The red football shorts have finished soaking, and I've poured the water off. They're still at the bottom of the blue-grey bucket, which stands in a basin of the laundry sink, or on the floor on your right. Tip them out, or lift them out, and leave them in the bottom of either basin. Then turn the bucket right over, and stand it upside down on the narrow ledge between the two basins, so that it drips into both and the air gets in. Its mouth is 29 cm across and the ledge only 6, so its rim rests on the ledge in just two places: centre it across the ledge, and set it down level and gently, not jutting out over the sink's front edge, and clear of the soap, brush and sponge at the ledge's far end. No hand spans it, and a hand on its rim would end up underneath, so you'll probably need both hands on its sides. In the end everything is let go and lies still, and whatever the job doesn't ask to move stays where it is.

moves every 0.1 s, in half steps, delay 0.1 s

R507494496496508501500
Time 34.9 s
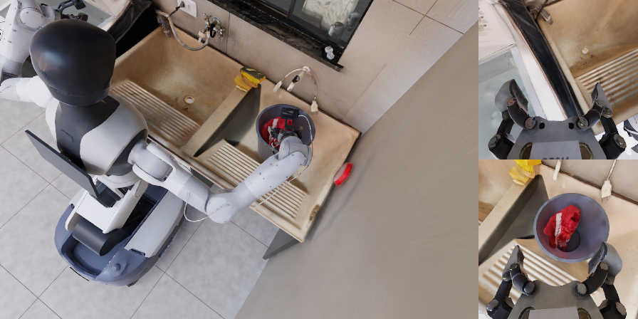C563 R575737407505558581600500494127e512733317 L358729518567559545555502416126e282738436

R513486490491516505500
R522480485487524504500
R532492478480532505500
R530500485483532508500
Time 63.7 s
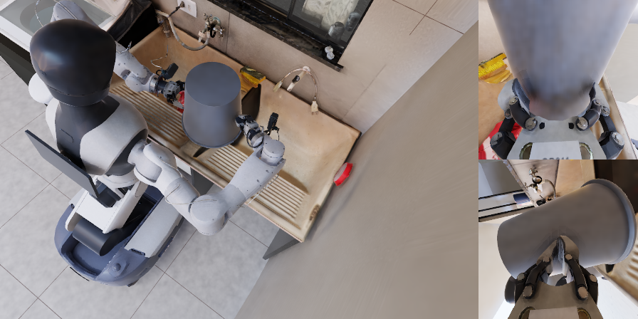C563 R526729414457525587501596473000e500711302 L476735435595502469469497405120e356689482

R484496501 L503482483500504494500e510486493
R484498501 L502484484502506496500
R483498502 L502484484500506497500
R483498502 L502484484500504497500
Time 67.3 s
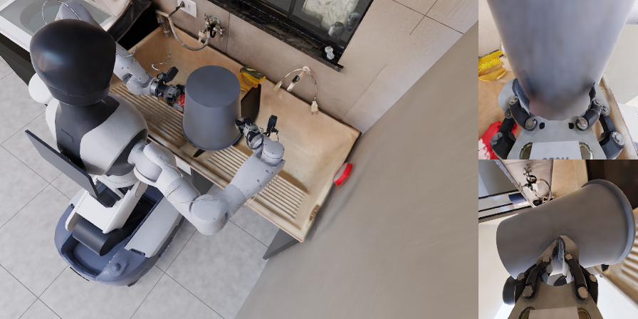C563 R526733414456528585501595470000e500712303 L475739434595500468468495405119e361688481

R507496496500500503514 L490492493
R510492493501500501508 L486488500
R519482488500500500528 L476478509
R529474484500500500523 L469474516499500499514
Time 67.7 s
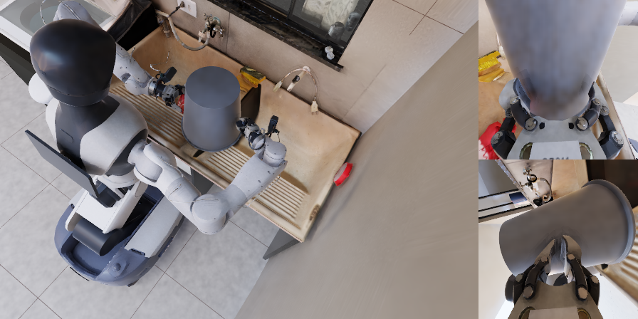C563 R527732413454527585500595469013e501712303 L473737433594499466466495406117e358687480

R536464480501502499540 L460468519
R540460478501502499528 L457466522500498500496
R536462480501502499528 L460466519501498499491
R531468484501502499515 L466470516500498497494
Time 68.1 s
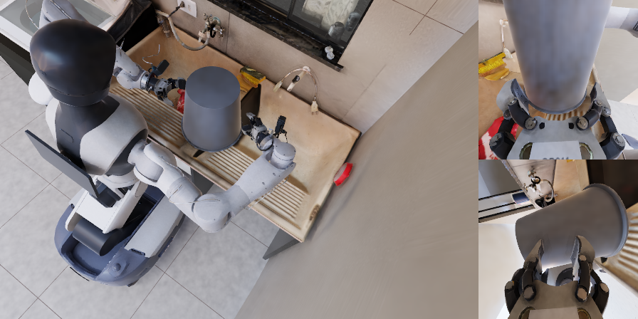C563 R533726408454528585501595469059e502713304 L465732436594499466466495406120e348683480

R519482490500502500507 L480482511
R507492499 L493494507
hold
L500498503
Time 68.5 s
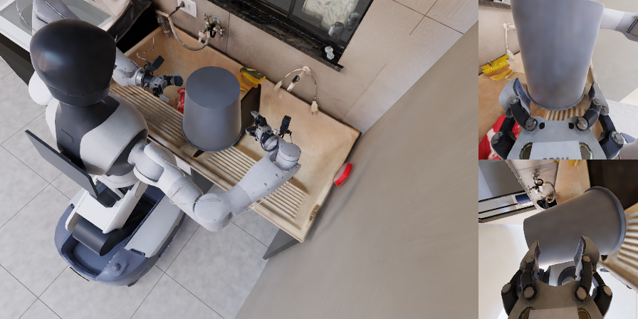C563 R536723407455528585501595469069e503714305 L462729437594499467467495406117e343682479

L500496503
L500496503
hold
hold
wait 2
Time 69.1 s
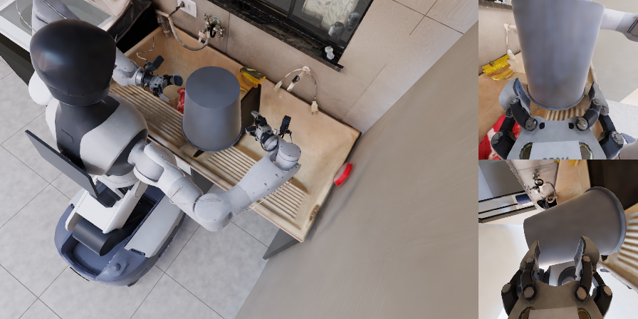C563 R536723407455527585500595469069e503714305 L462729438594499467467495406117e342682479

hold
hold
hold
hold
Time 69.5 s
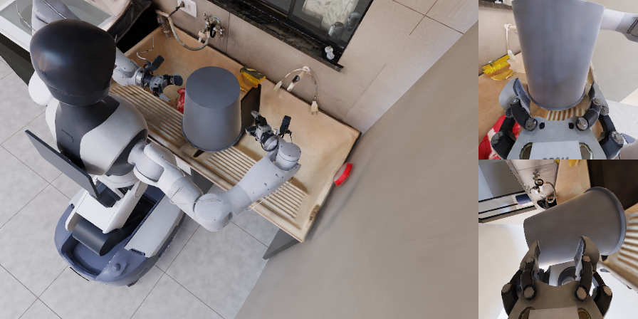C563 R536723407455527585500595469069e503714305 L462729438594498467467495406117e342682479

hold
hold
hold
hold
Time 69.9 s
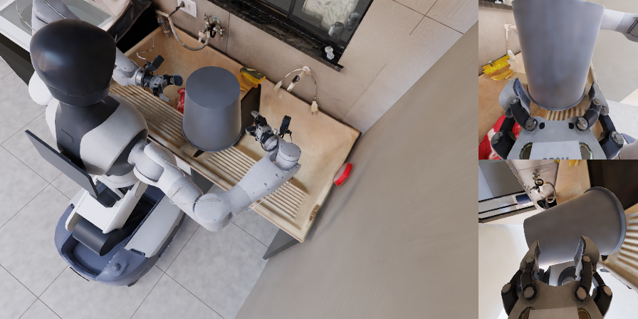C563 R536723407455527585500595469069e503714305 L462729438594498467467495406117e342682479

done
